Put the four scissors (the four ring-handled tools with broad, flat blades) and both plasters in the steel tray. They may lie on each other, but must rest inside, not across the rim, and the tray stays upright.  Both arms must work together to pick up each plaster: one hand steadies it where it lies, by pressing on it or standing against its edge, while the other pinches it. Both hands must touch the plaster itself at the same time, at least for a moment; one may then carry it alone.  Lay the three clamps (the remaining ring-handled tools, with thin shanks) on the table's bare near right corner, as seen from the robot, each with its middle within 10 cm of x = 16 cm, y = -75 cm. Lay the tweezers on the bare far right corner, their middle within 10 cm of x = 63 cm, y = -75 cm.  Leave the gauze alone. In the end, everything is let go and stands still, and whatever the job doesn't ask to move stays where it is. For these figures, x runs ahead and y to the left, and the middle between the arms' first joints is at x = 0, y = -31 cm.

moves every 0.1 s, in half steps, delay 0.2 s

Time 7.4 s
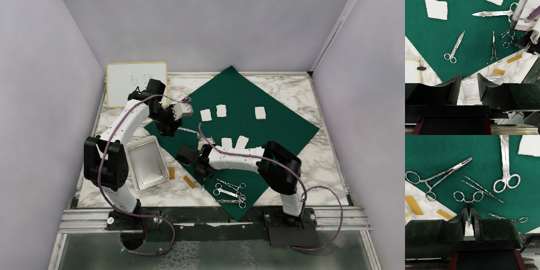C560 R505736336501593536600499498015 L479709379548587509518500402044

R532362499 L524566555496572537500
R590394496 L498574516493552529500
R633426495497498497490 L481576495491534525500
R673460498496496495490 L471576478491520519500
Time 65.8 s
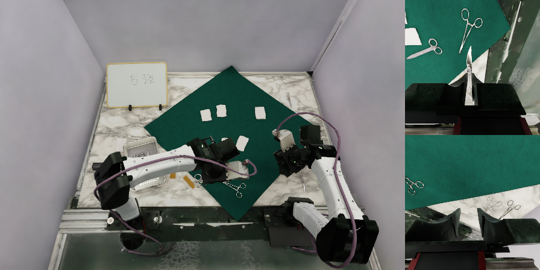C560 R583719334477592532582500557047 L512711321530595501507498400012

R346512475498472496500 L334484575507372497490
R342510483504472498500 L331486573508372499490
R336502492507472501500 L327488570506374499490
R344500506512476508500 L322492563505376502490
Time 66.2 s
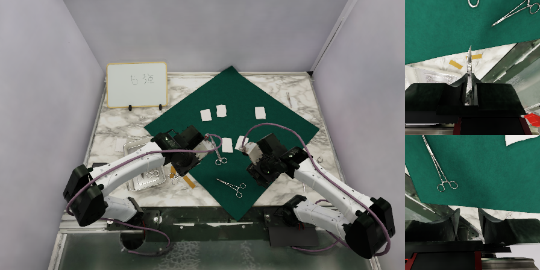C560 R560723324474595517561503579050 L486711332524595518563499422012

R351500512515478515500 L319496556503378503490
R392518518515490515500 L332514546502390504490
R427532518512496512500 L349532539502400504490
R451530523512502512500 L396554527503428503490
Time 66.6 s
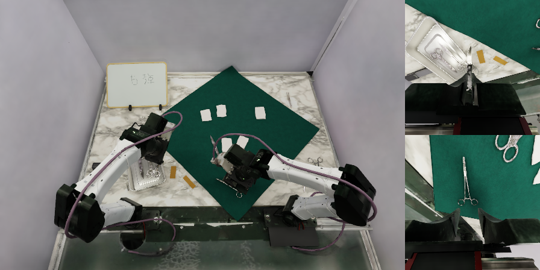C560 R541728320475596510546503589050 L459712343509595529596499473012

R467532519511502511500 L434566524505452502490
R479528511510502509500 L470562522508474503490
R481520511508502508500 L484550524510484502490
R479514511508502508500 L488530527514486503490
